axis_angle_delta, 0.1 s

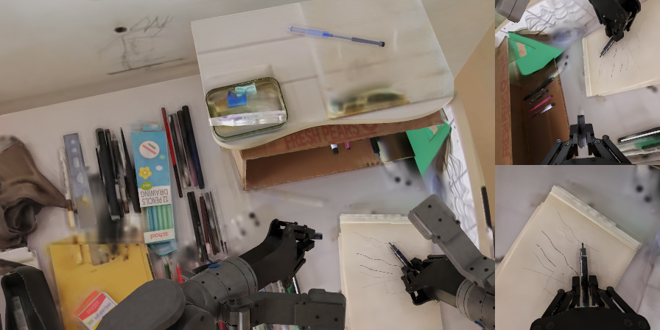R 289 -174 16, 42 26 -87, 53 -85 0, 12. L 329 -17 99, 43 -68 -59, -76 8 -64, 10. Camera 150 80 905, 34 -3 -94, -8 -100 0

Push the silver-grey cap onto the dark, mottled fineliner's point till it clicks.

right position: 0.0 -0.1 -0.5; rotation: -0.54 0.84 0.06 0.4; gripper: 0.0
left position: 0.0 -0.9 0.2; rotation: 0.17 -0.53 -0.83 5.2; gripper: 0.0
